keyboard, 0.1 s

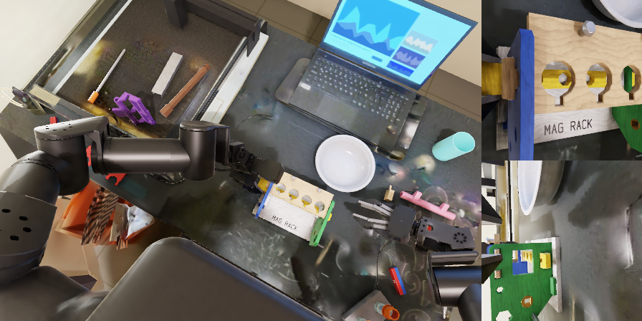R 319 790 88, -77 51 39, -47 -2 -88, 32. L 58 865 177, 45 87 -22, -44 0 -90, 32. Camera 899, 0 96 28, 100 0 0

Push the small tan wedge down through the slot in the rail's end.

R> d7 r4 s1 e1 L> x32
